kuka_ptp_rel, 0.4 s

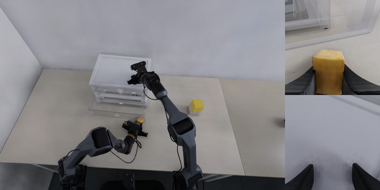R joints 22 119 -113 1 40 0, 513 -7 243, 65 36 -67, 49 -87 0, 50. L joints -69 129 -48 -52 -56 13, 310 -31 18, 86 -29 -43, -33 -94 -1, 25. Camera -105 -49 1016, 53 0 -84, 5 -100 3

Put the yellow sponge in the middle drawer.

R: PTP_REL {A1 -0.01, A2 0.14, A3 -0.27, A4 -0.05, A5 0.04, A6 0.00}
R: GRIP(50.3)
L: PTP_REL {A1 -2.15, A2 -5.17, A3 6.00, A4 1.20, A5 0.72, A6 -0.68}
L: GRIP(17.9)
